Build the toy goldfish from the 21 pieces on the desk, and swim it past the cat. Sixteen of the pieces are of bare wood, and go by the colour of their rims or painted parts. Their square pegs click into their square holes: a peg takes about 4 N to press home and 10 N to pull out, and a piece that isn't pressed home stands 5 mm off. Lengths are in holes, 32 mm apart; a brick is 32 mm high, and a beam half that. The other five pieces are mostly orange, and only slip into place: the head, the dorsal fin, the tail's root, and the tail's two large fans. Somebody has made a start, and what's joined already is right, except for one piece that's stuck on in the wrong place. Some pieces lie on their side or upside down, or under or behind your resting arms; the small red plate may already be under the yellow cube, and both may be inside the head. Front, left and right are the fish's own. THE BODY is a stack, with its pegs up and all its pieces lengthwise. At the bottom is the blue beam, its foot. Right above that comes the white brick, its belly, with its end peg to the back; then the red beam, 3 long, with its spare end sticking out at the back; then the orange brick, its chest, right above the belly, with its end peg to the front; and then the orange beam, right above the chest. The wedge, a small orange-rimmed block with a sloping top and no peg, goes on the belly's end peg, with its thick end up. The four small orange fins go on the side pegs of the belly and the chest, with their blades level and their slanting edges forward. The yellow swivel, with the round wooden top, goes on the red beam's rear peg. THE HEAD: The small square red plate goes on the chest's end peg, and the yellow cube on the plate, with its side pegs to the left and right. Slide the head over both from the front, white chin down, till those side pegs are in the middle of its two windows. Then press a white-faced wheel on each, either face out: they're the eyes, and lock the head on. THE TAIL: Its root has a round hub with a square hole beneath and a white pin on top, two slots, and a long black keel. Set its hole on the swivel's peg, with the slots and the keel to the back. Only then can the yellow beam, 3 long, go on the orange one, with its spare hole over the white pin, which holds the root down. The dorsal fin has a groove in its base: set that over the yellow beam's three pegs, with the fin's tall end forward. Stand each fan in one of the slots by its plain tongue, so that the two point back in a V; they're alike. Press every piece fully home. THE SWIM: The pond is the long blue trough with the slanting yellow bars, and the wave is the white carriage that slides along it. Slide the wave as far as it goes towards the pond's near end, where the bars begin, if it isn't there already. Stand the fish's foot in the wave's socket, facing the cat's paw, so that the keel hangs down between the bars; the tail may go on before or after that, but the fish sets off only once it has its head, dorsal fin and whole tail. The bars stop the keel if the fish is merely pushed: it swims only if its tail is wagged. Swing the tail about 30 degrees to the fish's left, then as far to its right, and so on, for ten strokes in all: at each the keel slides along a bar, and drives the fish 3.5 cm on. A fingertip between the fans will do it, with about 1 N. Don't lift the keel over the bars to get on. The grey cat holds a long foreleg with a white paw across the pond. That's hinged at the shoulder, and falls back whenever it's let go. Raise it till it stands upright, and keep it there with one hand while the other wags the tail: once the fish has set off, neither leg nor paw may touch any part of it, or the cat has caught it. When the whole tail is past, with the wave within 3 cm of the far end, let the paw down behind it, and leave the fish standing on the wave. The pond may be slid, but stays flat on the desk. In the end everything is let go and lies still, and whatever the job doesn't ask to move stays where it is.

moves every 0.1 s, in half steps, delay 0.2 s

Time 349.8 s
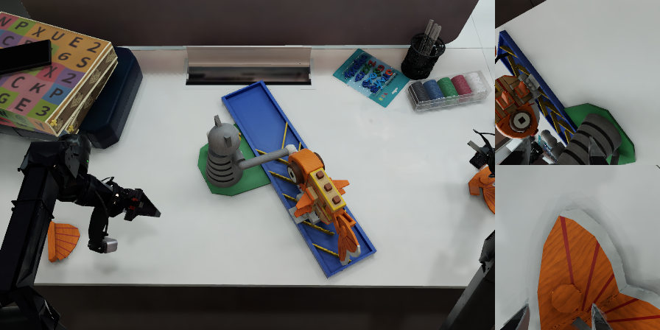C562 R640725362515597521566506425040 L450692327567574497431563534036

R501518503
R502512501
R500510500
R500510500
R500510500
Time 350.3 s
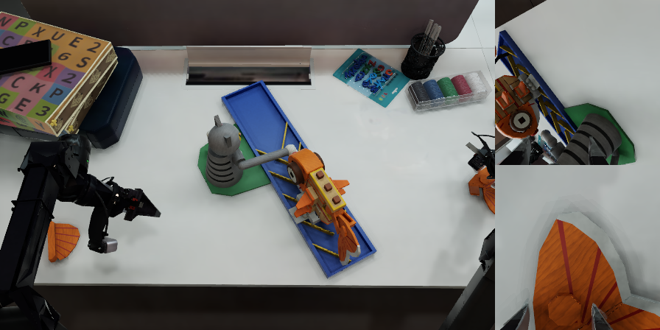C562 R640728363515597521566506425040 L450692327567574497431563534036

R500508500
R500506500
hold
hold
hold
hold
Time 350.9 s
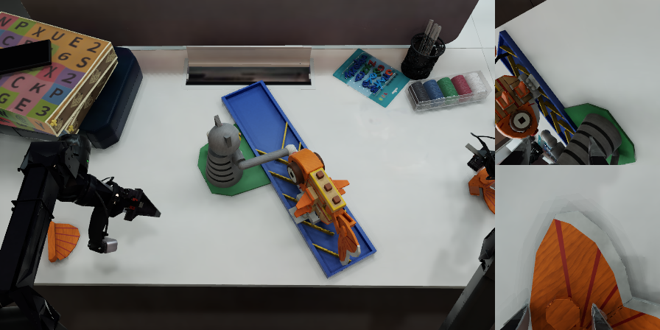C562 R640729363515597520566505425040 L450692327567574497431563534036

R500500500500500500460
R500500500500500500460
R500500500500500500475
R500500500500500500479
R500500500500500500479
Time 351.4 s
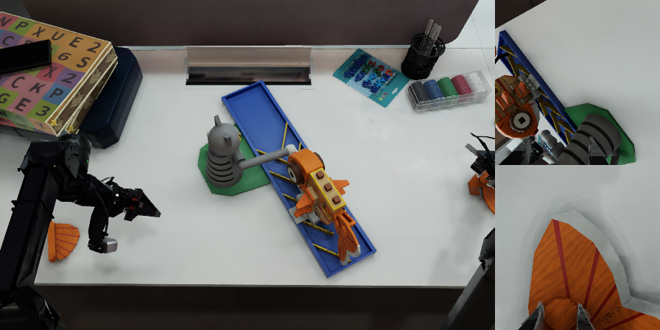C562 R640729363515597520566505425021 L450692327567574497431563534036

R500500500500500500479
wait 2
R500488500
R500476500
R499464497
R498458495
R498460495
R498462495
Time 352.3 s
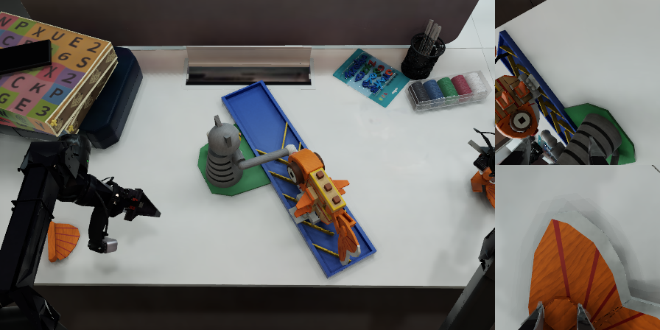C562 R640726363516597520566505425021 L450692327567574497431563534036

R498474495
R498486495
R498492495
R499492497
R499492497
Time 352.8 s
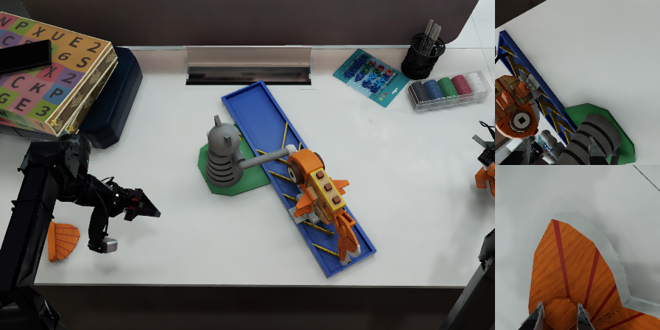C562 R640720363515597520566505425021 L450692327567574497431563534036

R499494497
R501496498
R500498500
R500500500
hold
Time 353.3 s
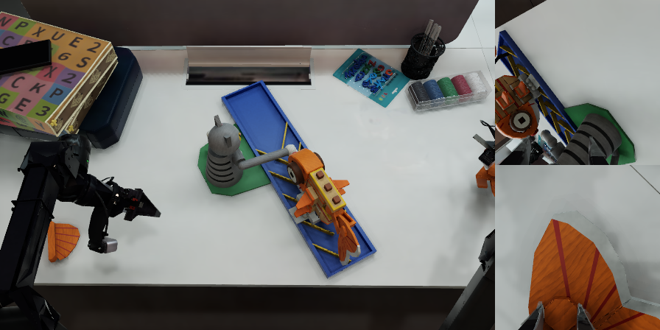C562 R640719363515597520566505425021 L450692327567574497431563534036

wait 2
R480492508502502501490 L511506500499502497491
R462482516503506503490 L522512499498506495491
R443472522507510505490 L530514500497508490495
R432466523509512505490 L533512501498508489500
R447472517507512505490 L525510501499506491500
R447476513504512506490 L527510501499506491500
